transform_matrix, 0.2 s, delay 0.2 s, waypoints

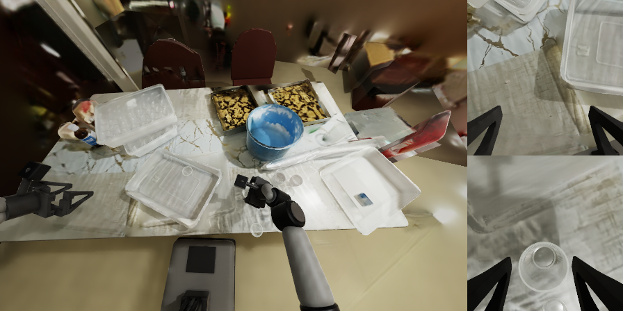R 484 -296 47, 13 44 -89, 95 -31 -2, 61. L 452 285 187, 51 -14 -85, -26 -97 0, 89. Base. Camera 371 -246 621, 45 3 -89, 2 -100 -2
right matrix: 0.285 0.950 0.130 0.484 0.841 -0.313 0.441 -0.296 0.459 -0.016 -0.888 0.047; gripper: 0.061
left matrix: 0.817 -0.262 0.514 0.452 -0.219 -0.965 -0.144 0.285 0.534 0.005 -0.846 0.187; gripper: 0.089
base: 0.000 0.000 0.000

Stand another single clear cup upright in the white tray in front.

right matrix: 0.289 0.949 0.127 0.484 0.841 -0.316 0.440 -0.296 0.458 -0.020 -0.889 0.040; gripper: 0.062
left matrix: 0.816 -0.266 0.513 0.452 -0.220 -0.964 -0.150 0.284 0.535 0.009 -0.845 0.186
base: 0.000 0.000 0.001
